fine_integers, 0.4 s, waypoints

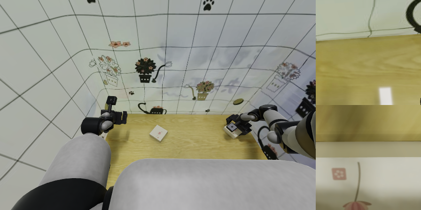R 471 -454 30, 1 -1 -100, 87 49 1, 89. L 468 289 178, 74 -7 -67, -9 -100 1, 89. Base. Camera 63 58 689, 69 1 -72, 1 -100 0
47135,-45402,2992,15834,26968,-5,8872,46800,28932,17797,28253,-1255,12632,8900,0,0,0

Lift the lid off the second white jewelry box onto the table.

47030,-45372,2850,15834,26968,-5,8590,46682,28914,17728,28145,-1268,12546,8899,-1,0,1
